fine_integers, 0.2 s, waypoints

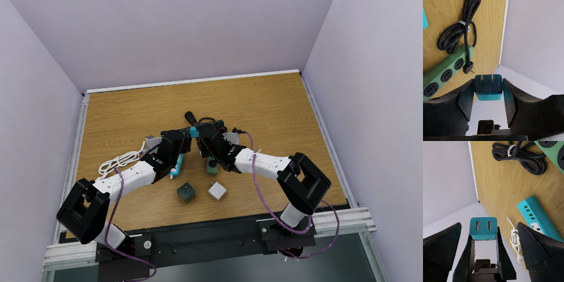R 371 -16 151, 84 18 -52, -52 -4 -85, 83. L 377 31 154, 85 -15 -50, 51 1 86, 40. Camera -129 -28 998, 48 -3 -88, -11 -99 -2
37146,-1582,15062,-16701,14483,-7438,8255,37700,3099,15352,16116,14891,7594,4000

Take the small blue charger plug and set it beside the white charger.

37578,-1490,15809,-16385,14525,-7537,8260,37630,3113,15325,16166,14879,7575,0
